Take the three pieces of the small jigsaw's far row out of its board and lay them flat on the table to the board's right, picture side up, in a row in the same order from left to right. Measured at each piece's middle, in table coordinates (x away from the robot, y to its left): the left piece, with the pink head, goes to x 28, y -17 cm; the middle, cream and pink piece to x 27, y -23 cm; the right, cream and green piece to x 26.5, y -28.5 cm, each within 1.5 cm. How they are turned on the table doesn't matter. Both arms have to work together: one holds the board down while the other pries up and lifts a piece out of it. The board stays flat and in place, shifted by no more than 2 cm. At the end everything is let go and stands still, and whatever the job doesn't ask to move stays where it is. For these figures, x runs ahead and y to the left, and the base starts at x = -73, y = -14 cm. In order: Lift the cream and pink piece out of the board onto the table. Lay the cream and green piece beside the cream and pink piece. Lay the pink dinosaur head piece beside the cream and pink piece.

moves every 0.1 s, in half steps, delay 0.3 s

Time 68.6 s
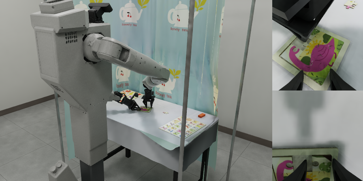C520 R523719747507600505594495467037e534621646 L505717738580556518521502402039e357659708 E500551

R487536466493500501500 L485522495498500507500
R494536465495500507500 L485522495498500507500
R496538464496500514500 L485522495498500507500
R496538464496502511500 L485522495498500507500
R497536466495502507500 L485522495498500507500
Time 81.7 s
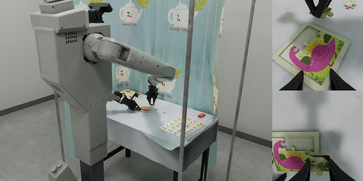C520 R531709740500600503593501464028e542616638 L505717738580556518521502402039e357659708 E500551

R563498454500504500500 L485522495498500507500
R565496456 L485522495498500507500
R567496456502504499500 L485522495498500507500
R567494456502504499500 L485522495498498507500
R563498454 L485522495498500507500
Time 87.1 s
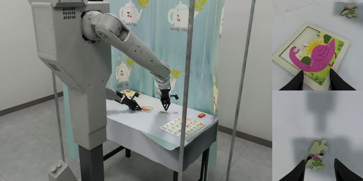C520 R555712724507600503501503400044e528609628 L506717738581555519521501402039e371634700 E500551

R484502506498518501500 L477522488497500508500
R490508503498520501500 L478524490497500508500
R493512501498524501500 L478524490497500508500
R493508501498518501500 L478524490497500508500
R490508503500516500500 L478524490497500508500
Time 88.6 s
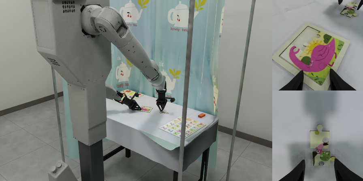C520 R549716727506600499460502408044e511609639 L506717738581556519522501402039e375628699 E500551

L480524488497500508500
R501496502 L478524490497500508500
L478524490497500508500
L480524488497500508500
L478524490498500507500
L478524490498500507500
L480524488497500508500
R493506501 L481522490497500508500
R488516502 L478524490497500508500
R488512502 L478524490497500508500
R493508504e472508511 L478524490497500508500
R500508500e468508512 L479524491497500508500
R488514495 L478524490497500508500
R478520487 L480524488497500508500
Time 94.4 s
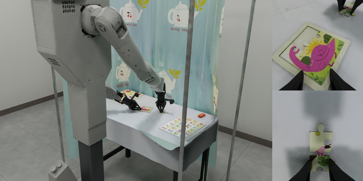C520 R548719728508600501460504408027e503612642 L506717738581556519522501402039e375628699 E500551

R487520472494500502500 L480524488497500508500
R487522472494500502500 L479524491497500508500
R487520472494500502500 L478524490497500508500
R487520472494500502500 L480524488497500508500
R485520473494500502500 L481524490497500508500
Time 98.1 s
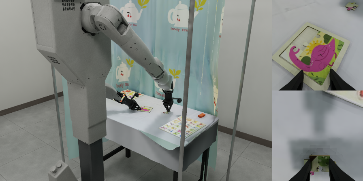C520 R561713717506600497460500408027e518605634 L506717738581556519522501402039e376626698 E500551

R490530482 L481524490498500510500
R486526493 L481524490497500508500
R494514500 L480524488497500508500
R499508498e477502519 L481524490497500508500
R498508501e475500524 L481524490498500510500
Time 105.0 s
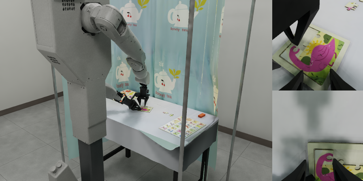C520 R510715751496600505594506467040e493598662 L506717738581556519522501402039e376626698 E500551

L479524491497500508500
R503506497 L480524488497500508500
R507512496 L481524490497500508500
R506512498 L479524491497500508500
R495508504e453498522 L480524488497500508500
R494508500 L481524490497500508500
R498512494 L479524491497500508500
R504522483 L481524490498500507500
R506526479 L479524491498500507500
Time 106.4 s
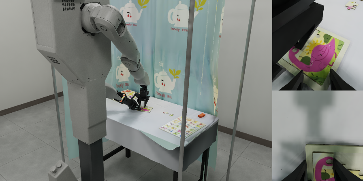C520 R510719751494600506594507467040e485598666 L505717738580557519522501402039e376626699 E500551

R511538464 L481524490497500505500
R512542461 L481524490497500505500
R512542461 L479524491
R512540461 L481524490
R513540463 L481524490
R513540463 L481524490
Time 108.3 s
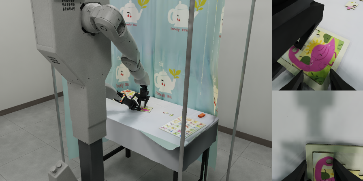C520 R510719751494600507594508468040e486598665 L505717738580556519522501402039e376626699 E500551

R513486491e491482502 L481524490498500507500
R520480493e507484496 L481524490498500507500e511484491
R526474496498500494500e525486486 L479522494498500510500
R491478508 L479524491496500511500
R511488501 L481524490497500508500
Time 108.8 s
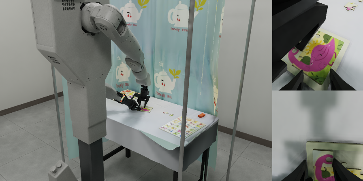C520 R512718749494600506594508467040e492599662 L505717738581555519521501402039e377625698 E500551

R514492501 L481524490497500508500
R510492505 L481524490497500508500
R504490507 L481524490497500508500
R504488507 L479524491497500508500
R504492505 L481524490497500508500
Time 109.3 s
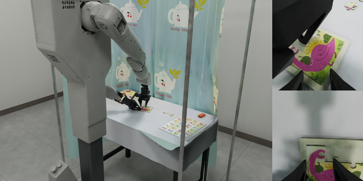C520 R512717748494600506594508468040e494598660 L505717738581556519521502402039e378624698 E500551

R500494503 L481524490497500508500
R500494503 L481524490497500508500
R501496502 L481524490497500508500
R503496503 L481524490497500508500
R500496503 L481524490497500508500
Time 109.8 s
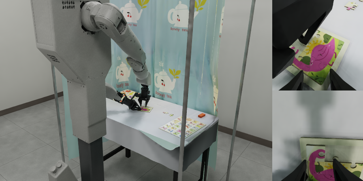C520 R512717748494600506594508468040e494598660 L505717738581556519521502402039e378624698 E500551

R501496502 L479524491497500508500
L479524491497500508500
L481522490497500508500
L479524491497500508500
R498492504 L481524490497500508500
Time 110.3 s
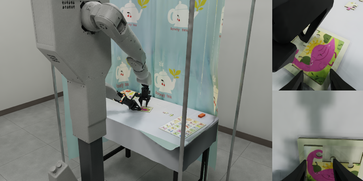C520 R513716748494600506594508467040e495597661 L505717738581556519522502402039e378624698 E500551

R498484510 L481524490497500508500
R499480514 L481524490497500508500
R495478522 L479524491497500508500
R499486514 L479524491497500508500
R498492507 L481524490497500508500
R496496501 L481524490497500508500
R496498501 L481524490497500508500
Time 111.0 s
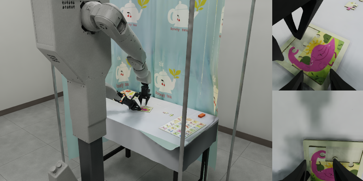C520 R513714751494600506594508467040e495596662 L505717738581556519521502402039e378624698 E500551

L481524490497500508500
R497498500 L481524490497500508500
L481524490497500508500
L481524490497500508500
L481524490497500508500
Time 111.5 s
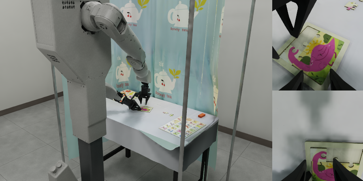C520 R512713752494600506594508467040e494596662 L505717738581556519521502402039e378624698 E500551

L481524490497500508500
Re490504498 L479524491497500508500
Re480508498 L481524490497500508500
R495502497e475510498 L481524490497500508500
R490510488e469512498 L479524491497500508500
R487508490e466510500 L481524490497500508500
R488504495e463506506 L481524490497500508500
R493502498e484500503 L481524490497500508500
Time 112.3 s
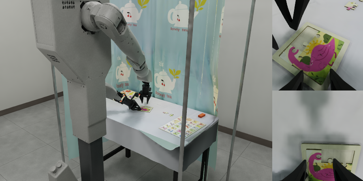C520 R515712752495600506594507467040e492597662 L505717738581556519522502402039e378624698 E500551

R502502493e484500503 L481524490497500508500
R513496497e497498500 L481524490497500508500
R513498494e490500501 L479524491497500508500
R512500492e502498499 L479522491497500508500
R505500496e494498502 L481524490496500508500
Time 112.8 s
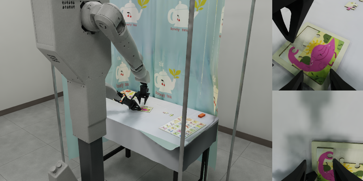C520 R510713753493600506594509468040e488598662 L505717738581556519522502402039e378624698 E500551

R506498498e503494503 L479524491496500508500
R504496502e494494505 L479524491496500508500
R503494503e504492505 L481524490496500508500
R501492504e497494505 L479524491496500508500
R504498499e506494500 L479524491496500508500
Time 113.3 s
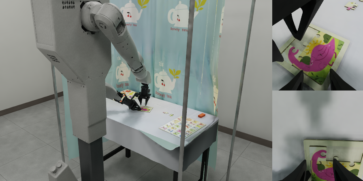C520 R511714750494600505594508467040e487599662 L505717738581556519522501402039e378624698 E500551

R499502496e495496504 L481524490496500508500
R503500497e506494500 L481524490496500508500
Re497496503 L479524491496500508500
R504498499e506494500 L479524491496500508500
R504494502e497496503 L479524491496500508500
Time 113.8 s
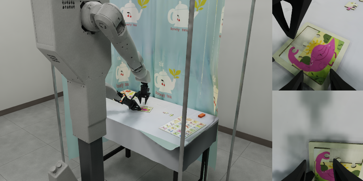C520 R511712752493600506594508468040e487599663 L505717738581556519522501402039e378624698 E500551

R501496502e506496500 L479522491496500508500
Re496498501 L479524491496500508500
R499500496e503496500 L479524491496500508500
Re494496502 L479524491496500508500
Re504494502 L479524491496500508500
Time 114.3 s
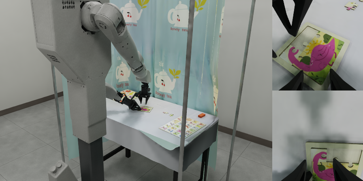C520 R512712752494600506594508467040e487598663 L505717738581556519522501402039e378624698 E500551

R497496503e497494505 L479522491496500508500
R501496502e505492503 L479524491496500508500
R504496502e497494505 L479524491496500508500
R503496500e505492503 L479524491496500508500
Re497496503 L479524491496500508500
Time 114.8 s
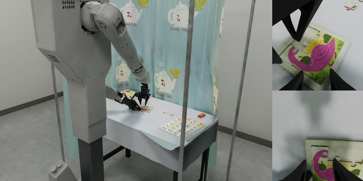C520 R511714751493600505594508467040e487599662 L505717738581556519522501402039e378624698 E500551

R502502496e506494500 L479524491496500508500
R499502496e495494504 L479524491496500508500
Re505492503 L479524491496500508500
Re495494504 L479524491496500508500
Re504494505 L479524491496500508500
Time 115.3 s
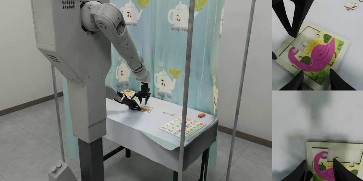C520 R512713752494600506594508468040e487599662 L505717738581556519522501402039e378624698 E500551

Re497494505 L479522491496500508500
Re505492503 L479524491496500508500
Re497494505 L479524491496500508500
Re504494502 L479524491496500508500
Re497494505 L479524491496500508500
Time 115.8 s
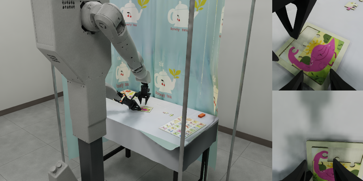C520 R511713752494600506594508468040e487599662 L505717738581556519521501402039e378624698 E500551

Re504494502 L479522491496500508500
Re495494504 L479524491496500508500
Re504494502 L479524491496500508500
Re497494505 L479524491496500508500
Re505494503 L479524491496500508500
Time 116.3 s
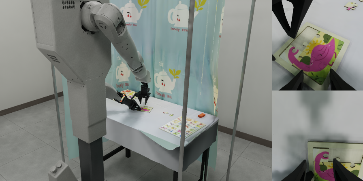C520 R511712752494600506594508468040e487599662 L505717738581556519521501402039e378624698 E500551

Re497494505 L479522491496500508500
Re505492503 L479524491496500508500
Re497494505 L479524491496500508500
Re505492503 L479524491496500508500
Re495494504 L479524491496500508500
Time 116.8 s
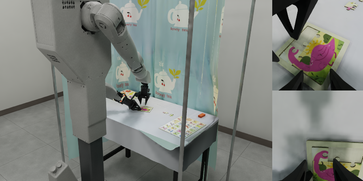C520 R511713751494600506594508468040e487599662 L505717738581556519521501402039e378624698 E500551

Re504494502 L479524491496500508500
Re495496504 L479524491496500508500
Re504494502 L479524491496500508500
Re497494505 L479524491496500508500
Re505494503 L479524491496500508500
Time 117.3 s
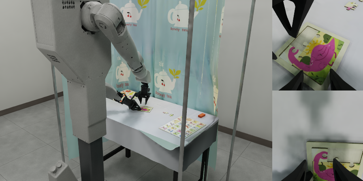C520 R511712752494600506594508468040e487599662 L505717738581556519521501402039e378624698 E500551

Re497494505 L479524491496500508500
Re505492503 L479524491496500508500
Re497494505 L479524491496500508500
L479524491496500508500
L479524491496500508500
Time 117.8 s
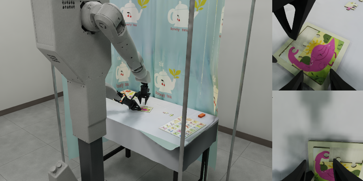C520 R511713752493600506594508468040e487599662 L505717738581556518521501402039e378624698 E500551

R493502498 L479524491496500508500
L479524491496500508500
L479524491496500508500
R500496503 L479524491496500508500
R498496504 L479524491496500508500
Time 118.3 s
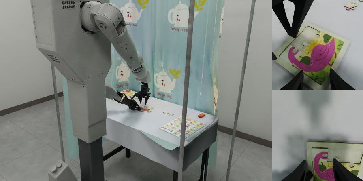C520 R512713752494600506594508468040e487599663 L505717738581556518521501402039e378624698 E500551

R498496501 L479524491496500508500
L479524491496500508500
R503498497 L479524491496500508500
L479522491496500508500
L479524491496500508500
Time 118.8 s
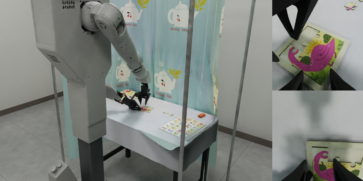C520 R511713752493600506594508468040e486599663 L505717738581556518521501402039e378624698 E500551

L479524491496500508500
R503502497505500496500 L479524491496500508500
R503502497508502494500 L479524491496500508500
R502508493509502495500 L479524491496500508500
R499510490509502495500 L479524491496500508500
R502512493505502496500 L479524491496500508500
R499512496 L479524491496500508500
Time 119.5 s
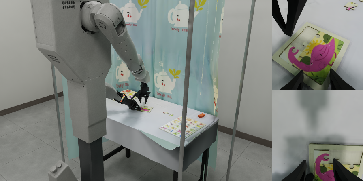C520 R511712754497599510595506468040e487602659 L505717738581556518521501402039e378624698 E500551

R500510500e506486513 L479524491496500508500
R498502513e504482517 L479522491496500508500
R504494515 L479524491496500508500
R507488515 L479524491496500508500
R501492507 L479524491496500508500
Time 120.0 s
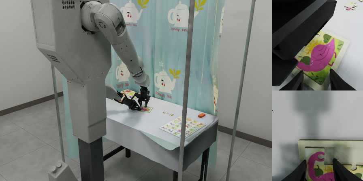C520 R511718749499599511594505467040e488605655 L505717738581556518521501402039e378624698 E500551

R500496503 L479524491496500508500
R500496503 L479524491496500508500
R497496503 L479524491496500508500
R498496501 L479522491496500508500
R500496503 L479524491496500508500
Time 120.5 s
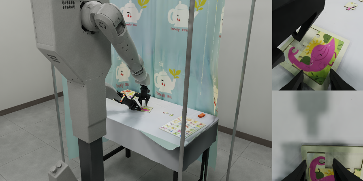C520 R513716751499599512594505467040e488603658 L505717738581556518521501402039e378624698 E500551

L479524491496500508500
L479524491496500508500
R497496500 L479524491496500508500
R498496501 L479524491496500508500
L479524491496500508500
L479524491496500508500
L479524491496500508500
R497502500 L479524491496500508500
R497508500 L479524491496500508500
R497510500 L479524491496500508500
R498504504 L479524491496500508500
R498504504 L479522491496500508500
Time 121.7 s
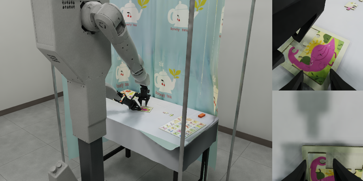C520 R512717751499599512594505467040e488602658 L505717738581556518521501402039e378624698 E500551

R500508500 L479524491496500508500
R499512490 L479524491496500508500
R500518484e496498501 L479524491496500508500
R500522482e493500501 L479524491496500508500
R500522482 L479524491496500508500
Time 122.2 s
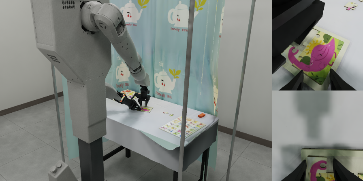C520 R512718752499599513594506467040e485599663 L505717738581556518521501402039e378624698 E500551

R502524477 L479524491496500508500
R499530474 L479524491496500508500
R496534474 L479524491496500508500
R498538470 L479524491496500508500
R498538467 L481524490498500507500
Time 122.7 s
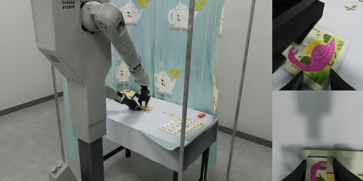C520 R512719752498599513594506467040e484597665 L505717738581556518521501402039e378624698 E500551

R497536471 L481524490498500507500
R495536470 L481524490497500505500
R495536470 L481524490497500505500
R495536470e489512493 L481524490497500505500
R495536470e486508496 L481524490497500505500
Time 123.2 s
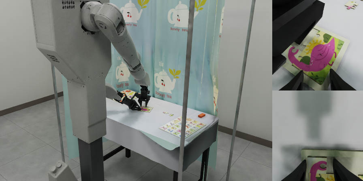C520 R512719752498599514594507467040e483597665 L505717738580557518521502402039e378624698 E500551

R498536470 L481524490497500505500
R495534470 L482524489497500505500
R495536470 L482524489497500505500
R495534470 L482524489497500505500
R502526472500500500500 L481524490497500505500
